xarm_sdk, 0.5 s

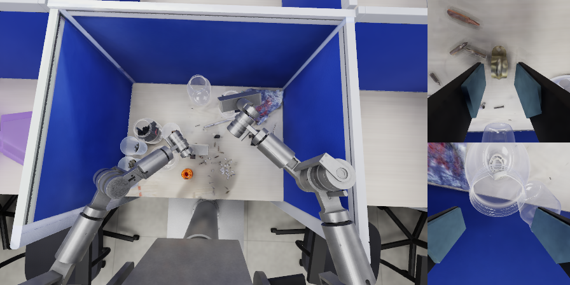R 639 -129 219, 49 11 -86, -22 98 0, 81. L 429 53 33, 17 0 -99, 5 100 1, 35. Camera 343 -50 982, 12 0 -99, 2 -100 0
right.set_servo_cartesian([638.5, -128.9, 219.0, 179.9, 30.5, -167.4])
right.set_gripper_position(844)
left.set_servo_cartesian([429.1, 52.7, 32.8, 179.5, 9.7, 176.9])
left.set_gripper_position(358)

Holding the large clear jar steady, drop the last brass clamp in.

right.set_servo_cartesian([638.6, -128.8, 219.1, 179.9, 30.5, -167.5])
right.set_gripper_position(847)
left.set_servo_cartesian([430.8, 52.2, 19.1, 179.6, 9.2, 177.2])
left.set_gripper_position(42)
